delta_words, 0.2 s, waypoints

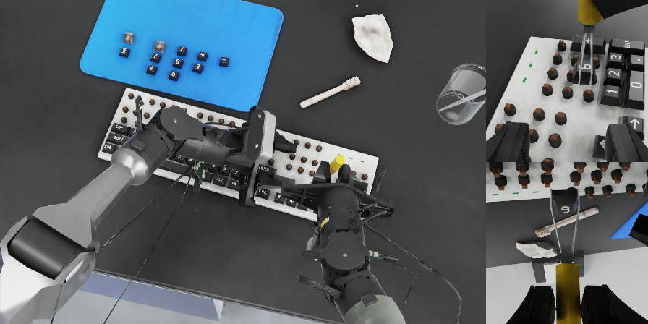R 139 862 321, 6 56 83, -98 -11 15, 13. L 72 918 353, 85 52 -5, -11 10 -99, 40. Camera 990, 0 93 36, 100 0 0

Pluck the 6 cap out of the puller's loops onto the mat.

R left 9 up 7 away 4 tipaway 1 ccw 2 tipleft 2 close 13 L right 8 up 10 near 8 tipnear 3 cw 1 tipright 4 open 1
